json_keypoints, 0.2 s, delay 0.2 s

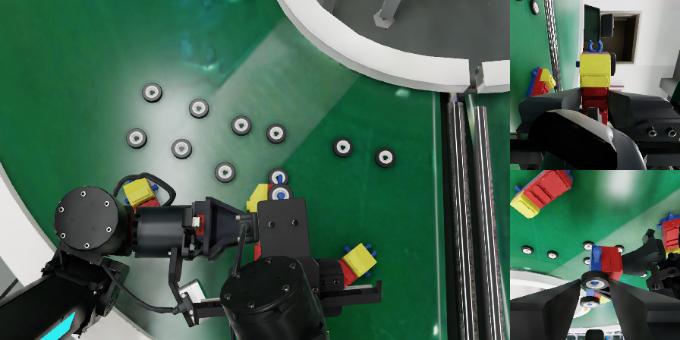R 385 7 161, 54 18 -82, -32 95 0, 29. L 414 29 132, 22 -97 -1, 0 -1 100, 31. Camera 328 19 750, 24 6 -97, 24 -97 0
{"right": {"points": [319.5, -14.4, 259.0, 392.5, -16.1, 160.6, 376.6, 30.7, 160.4]}, "left": {"points": [387.3, 145.9, 133.1, 414.2, 28.8, 157.8, 414.1, 29.2, 106.6]}}

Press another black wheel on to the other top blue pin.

{"right": {"points": [324.7, -17.3, 281.7, 398.0, -22.2, 182.6, 379.0, 32.0, 182.5]}, "left": {"points": [387.6, 146.3, 132.8, 414.4, 29.2, 150.2, 414.2, 29.4, 113.8]}}
